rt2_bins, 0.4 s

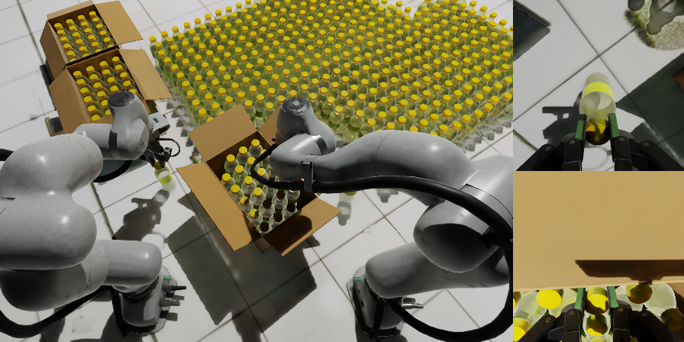R 339 -79 183, -3 1 -100, -80 -60 2, 30. L 384 371 168, 0 0 -100, -4 -100 0, 29. Camera -177 5 1144, 48 1 -88, 1 -100 -1

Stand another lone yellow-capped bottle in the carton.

0 127 128 129 127 128 128 135 128 128 195 128 128 125 255
